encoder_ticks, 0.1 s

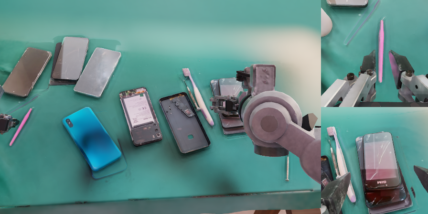R joints 0 49 -34 96 112 -33 68, 662 -166 68, 67 -2 -74, -3 -100 0, 88. L joints -56 -38 112 -81 -106 29 5, 641 366 47, 51 -17 -84, -32 -95 0, 20. Camera 103 45 853, 57 -3 -82, -5 -100 0
2051,2603,1666,3145,3325,1677,2824,88,1414,1620,3327,1129,839,2373,2104,20

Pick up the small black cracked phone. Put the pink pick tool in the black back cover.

2048,2623,1653,3093,3290,1678,2779,88,1457,1580,3320,1180,836,2352,2129,19
